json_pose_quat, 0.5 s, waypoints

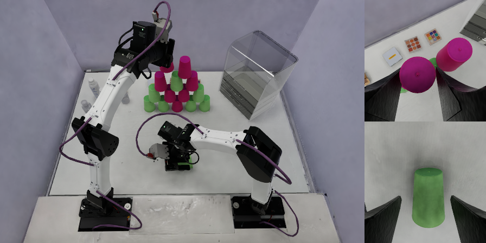R 177 8 56, -5 30 -95, 99 14 -1, 73. L 499 59 354, 80 -40 -46, -44 -90 0, 49. Camera -168 1 946, 53 -1 -85, -1 -100 0
{"right": {"position": [0.177, 0.008, 0.056], "rotation": [0.119, -0.648, -0.746, -0.098], "gripper": 0.073}, "left": {"position": [0.499, 0.059, 0.354], "rotation": [0.119, 0.831, -0.194, 0.507], "gripper": 0.049}}

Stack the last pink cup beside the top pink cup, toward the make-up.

{"right": {"position": [0.181, 0.012, 0.032], "rotation": [0.118, -0.648, -0.745, -0.107], "gripper": 0.072}, "left": {"position": [0.505, 0.057, 0.322], "rotation": [0.115, 0.841, -0.197, 0.490], "gripper": 0.006}}
